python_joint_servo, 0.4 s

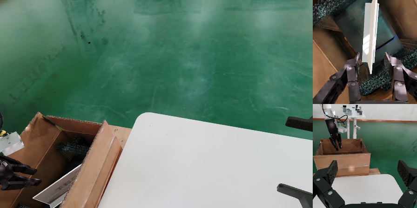R joints 60 -36 -14 74 -44 -87 0, 370 -45 465, 17 98 -14, 98 -16 8, 97. L joints -150 7 146 -54 59 72 -23, 275 552 168, 22 -16 -96, -51 -86 3, 42. Camera 215 58 724, 59 27 -76, 29 -95 -11
right.servo_j([1.044, -0.629, -0.243, 1.284, -0.763, -1.517, 0.002])
right.gripper.move(0.097)
left.servo_j([-2.625, 0.125, 2.540, -0.945, 1.032, 1.254, -0.393])
left.gripper.move(0.042)

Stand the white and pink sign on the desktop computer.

left.servo_j([-2.832, 0.221, 2.491, -0.734, 1.116, 1.574, -0.464])
